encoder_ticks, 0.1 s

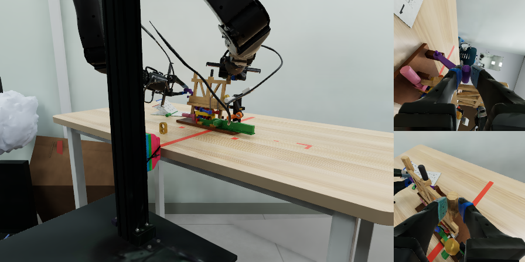R joints 27 30 -47 76 45 12 -12, 401 -32 176, 67 63 -39, 64 -76 -13, 15. L joints -13 1 -28 59 -75 -5 44, 406 165 117, 89 -35 -28, 29 -3 96, 13. Camera -400 -547 230, 75 61 -25, 63 -77 0
2359,2385,1517,2918,2559,2179,1907,15,1902,2056,1726,2722,1195,1988,2553,13

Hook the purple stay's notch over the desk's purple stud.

2359,2385,1517,2918,2559,2179,1907,0,1895,2030,1716,2649,1154,1898,2582,0
